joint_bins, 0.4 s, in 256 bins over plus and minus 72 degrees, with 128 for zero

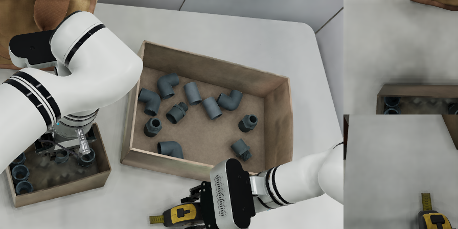R joints 22 103 -113 -95 -128 -83 127, 261 -117 44, 1 34 -94, 100 -1 1, 45. L joints -65 -104 117 59 123 89 -240, 368 109 102, 0 0 -100, 21 -98 0, 24. Camera 127 190 855, 35 -32 -88, -13 -95 29

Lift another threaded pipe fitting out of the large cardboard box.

134 118 141 110 139 107 146 187 130 119 132 111 133 113 135 0
